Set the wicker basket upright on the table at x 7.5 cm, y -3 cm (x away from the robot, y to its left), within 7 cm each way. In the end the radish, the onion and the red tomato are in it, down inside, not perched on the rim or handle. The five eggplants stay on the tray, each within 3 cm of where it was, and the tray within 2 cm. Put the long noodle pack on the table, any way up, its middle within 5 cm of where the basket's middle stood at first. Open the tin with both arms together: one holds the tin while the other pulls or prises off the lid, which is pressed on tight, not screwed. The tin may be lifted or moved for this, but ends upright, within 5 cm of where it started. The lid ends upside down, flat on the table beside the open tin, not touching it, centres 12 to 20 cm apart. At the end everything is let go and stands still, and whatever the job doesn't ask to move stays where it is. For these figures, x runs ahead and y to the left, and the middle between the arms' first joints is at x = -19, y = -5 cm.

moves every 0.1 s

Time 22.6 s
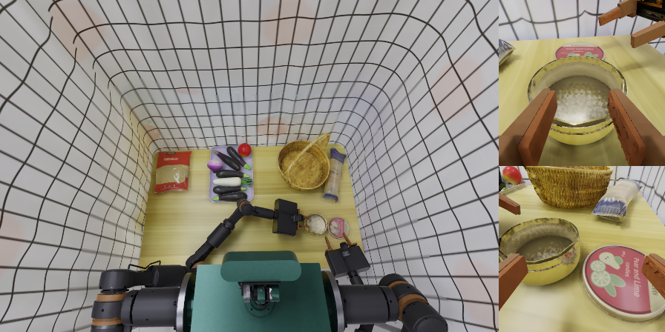C566 R589775291482532593598500519072e565728161 L562776304592536489488500401030e445771259

R505502506 L494504501
R504502506500502500500 L496506501500500501523
R506503507499503500500 L496509501500501502523
R505503506499503501500 L496509500500501502514
R504503506500503500485 L497507501500500501521
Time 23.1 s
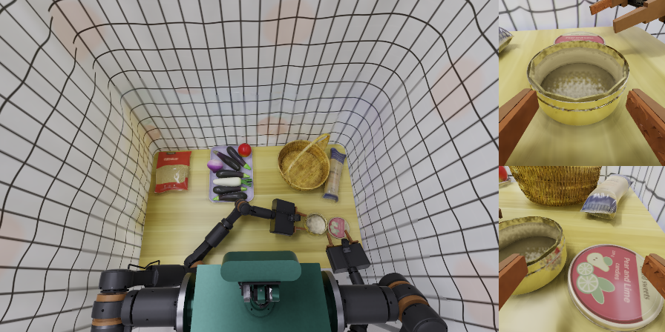C566 R592776294487533593599500514068e561731165 L560779304592538488487500401057e443771259

R504503506500502500485 L498507501500500501518
R504503505500502500493 L498507500500500501509
R504502505 L499506500
R503502504500502500489 L499503500
R503502504500502501489
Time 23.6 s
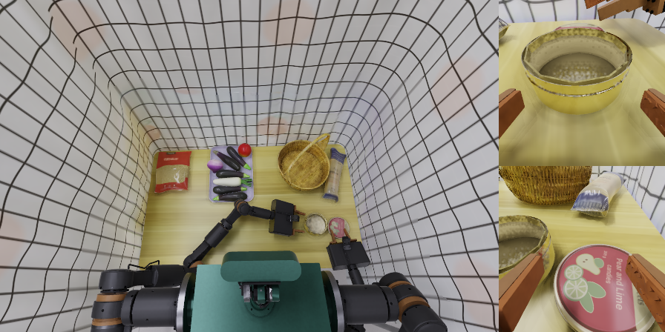C566 R594778296490533594599499510051e559733167 L559782304591540488487500401071e443772259

R502502504500501501495
R502502503
R502502503500501500500
R502502503
R501501502499501500500
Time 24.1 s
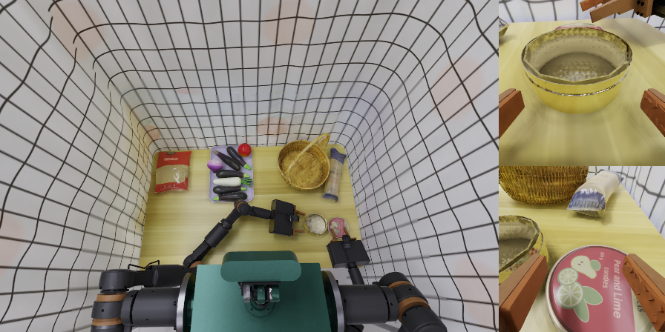C566 R595779298492533594600500509046e558735169 L559782304591540488487500401071e443772259

R501501502499501500489
R502501502500501500489
R502501502
R501501502
R501501501500501500500
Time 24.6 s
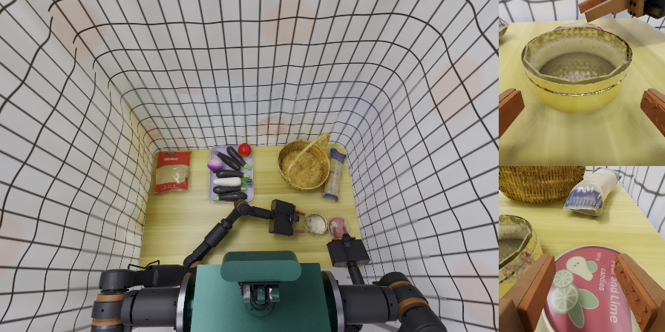C566 R596779299493534594600499507036e557737171 L559782304591540488487500401071e443772259

R501501501
R501501502
R501501502
R501501502500501500500
R502501502
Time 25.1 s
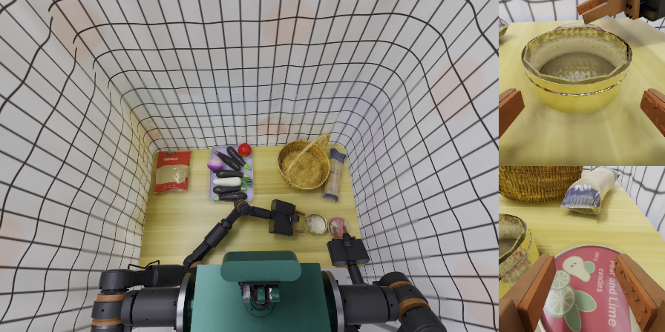C566 R596780300495534594600499506036e556737172 L559782304591540488487500401071e443772259

R501501502
R501501501500501500500
hold
hold
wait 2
R501505502
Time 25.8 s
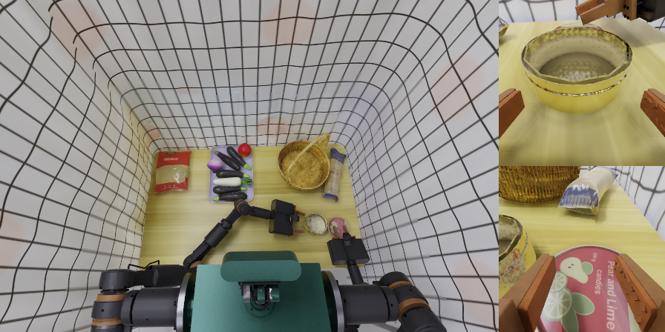C566 R597781300495534594600500505036e556738173 L559782304591540488487500401071e443772259

R501509504
R501510504
R501510503
R500509502
R500508501
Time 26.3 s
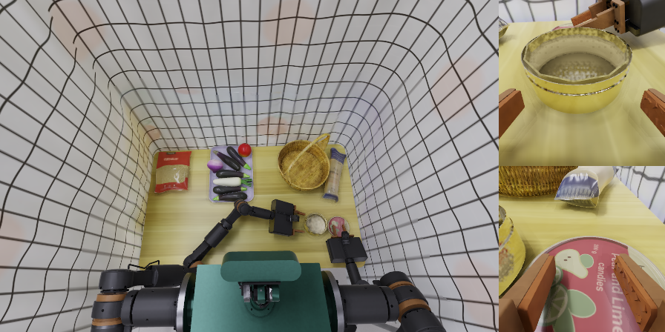C566 R597785303496533594600500505036e557741174 L559782304591540488487500401071e443772259

R498505494
R500500500500500500500
R500500500500500500500
R500505496
R500502498
